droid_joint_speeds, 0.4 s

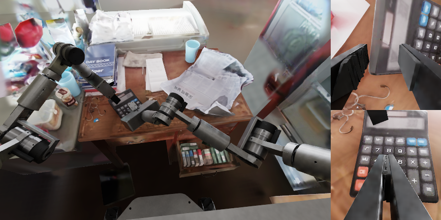R joints 153 -104 -114 -63 4 61 20, 569 103 30, 56 44 -70, 62 -79 0, 0. L joints 23 91 -81 -62 -31 96 7, 652 187 38, 6 -30 -95, -73 -67 16, 43. Base. Head -5 57. Camera 173 -6 639, 55 -7 -84, -9 -100 2

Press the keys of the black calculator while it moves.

[-0.03, -0.02, -0.02, -0.05, -0.04, 0.02, 0.03, 0.99, 0.04, 0.01, 0.00, -0.07, 0.00, 0.04, -0.03, 0.46, 0.000, 0.000, 0.000, 0.00, 0.00]
